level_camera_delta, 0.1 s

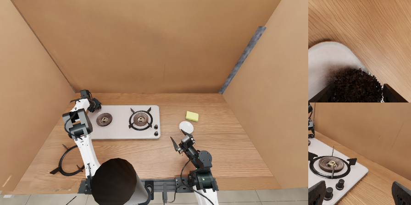R 140 625 289, -53 -1 85, 82 -27 51, 72. L -482 790 622, -9 85 52, 63 -36 69, 55. Camera 834, 1 76 65, 100 -1 0

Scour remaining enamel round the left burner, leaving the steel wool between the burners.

R500500500500500500501 L501503500483502513501
